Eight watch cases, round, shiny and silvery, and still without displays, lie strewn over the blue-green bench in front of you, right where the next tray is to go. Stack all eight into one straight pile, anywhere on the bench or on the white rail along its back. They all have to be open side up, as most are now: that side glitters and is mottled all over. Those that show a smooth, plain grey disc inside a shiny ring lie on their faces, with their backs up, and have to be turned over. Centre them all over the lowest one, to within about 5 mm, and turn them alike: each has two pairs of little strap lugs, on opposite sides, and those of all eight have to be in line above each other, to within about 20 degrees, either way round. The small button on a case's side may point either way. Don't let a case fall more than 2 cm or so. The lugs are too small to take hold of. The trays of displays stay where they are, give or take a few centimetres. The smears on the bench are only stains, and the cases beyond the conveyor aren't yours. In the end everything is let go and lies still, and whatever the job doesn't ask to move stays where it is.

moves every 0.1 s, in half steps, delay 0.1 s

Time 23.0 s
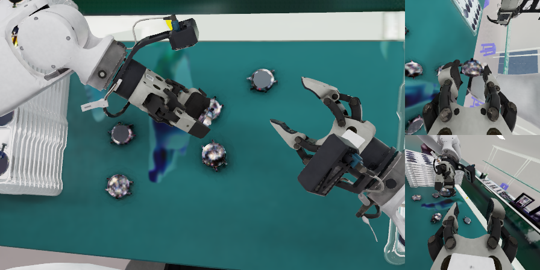C576 R506651290425500566562465570065e586596202 L472668283573552457520422440046e364621265

R567502523500518500500 L493532491519504530490
R565500523500518500500 L495532491519506530490
R567500523500518498500 L497532488521506528490
R567500521502518498500 L497534488521506528490e517498510
R542500513502512500500 L497534488519506528490e523500509
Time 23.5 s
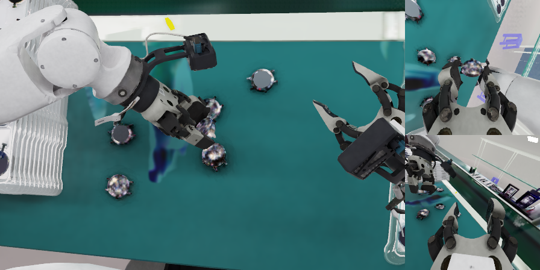C576 R523652296436500577572465560065e586594198 L471679281551580468538446425046e368617268

R515500504 L500532486519506528490
L498532486519506528490
L498532486519506528490
L497534488521506530490
L496532486521508530490
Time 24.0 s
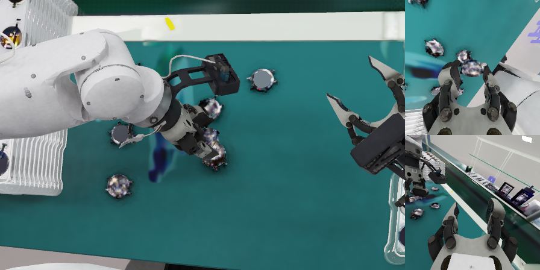C576 R524651296437500578573465559065e586594197 L470688279526595483546472416046e376616272

L497532488519508530490
L499532490517506528490
L499520494512502517490
L500518496510502513490
L496520498512502515490e538474516
